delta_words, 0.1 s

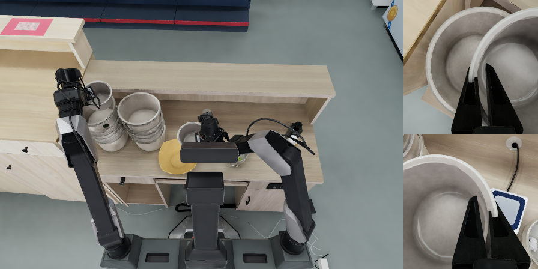R 4 875 558, -31 59 75, 94 8 33, 8. L -489 770 646, -27 76 60, 86 -9 50, 5. Camera 1130, 0 85 52, 100 0 0

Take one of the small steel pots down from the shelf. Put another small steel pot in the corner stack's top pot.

R left 1 up 4 tipleft 1 close 8 L left 8 up 1 away 1 tipaway 0 close 5
